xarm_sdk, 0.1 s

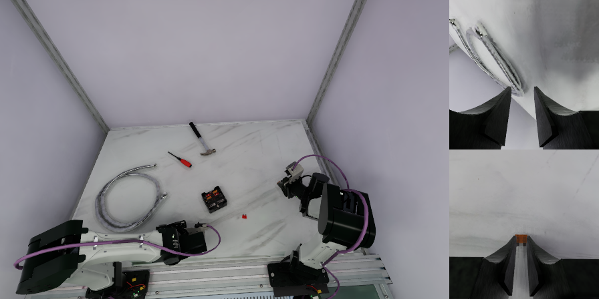R 344 -322 37, 81 45 -36, 50 -86 5, 16. L 157 165 59, 64 21 -74, -74 -10 -67, 35. Camera -91 -61 842, 62 -2 -78, -5 -100 -1
right.set_servo_cartesian([343.7, -321.8, 37.0, 172.1, -68.5, 37.5])
right.set_gripper_position(162)
left.set_servo_cartesian([156.6, 164.9, 59.1, -138.1, 5.3, -77.6])
left.set_gripper_position(349)

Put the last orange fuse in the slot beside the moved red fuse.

right.set_servo_cartesian([345.9, -321.5, 40.9, 171.2, -69.6, 38.6])
right.set_gripper_position(0)
left.set_servo_cartesian([156.7, 165.0, 59.2, -138.1, 5.2, -77.6])
